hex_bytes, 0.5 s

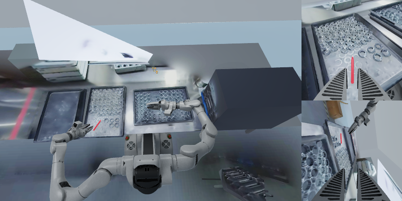R -26 1219 631, -98 20 10, -17 -97 19, 33. L -525 1293 476, 29 75 60, 90 0 -44, 28. Camera 1401, 0 87 49, 100 0 0

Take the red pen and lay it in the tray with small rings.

done
